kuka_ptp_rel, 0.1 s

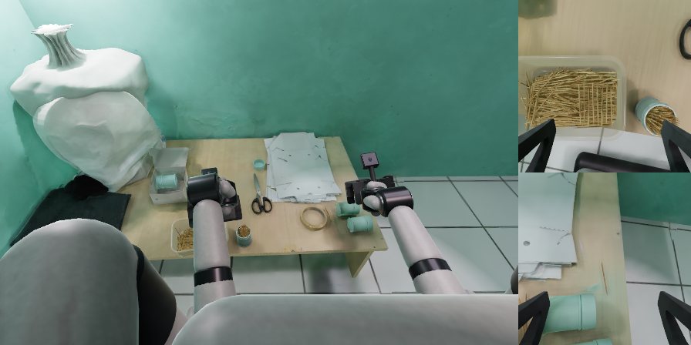R joints 6 14 -1 -98 0 41 0, 592 -271 136, 74 -12 -66, 2 -98 20, 89. L joints 18 -10 0 -121 -7 83 8, 480 182 143, 38 8 -92, 20 -98 0, 89. Torso joints 321. Base. Camera 64 62 751, 69 0 -72, 0 -100 0

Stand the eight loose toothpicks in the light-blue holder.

R: PTP_REL {A1 0.00, A2 0.00, A3 0.00, A4 -0.36, A5 0.00, A6 0.00, A7 0.00}
SET_torso({t1 -2.4})
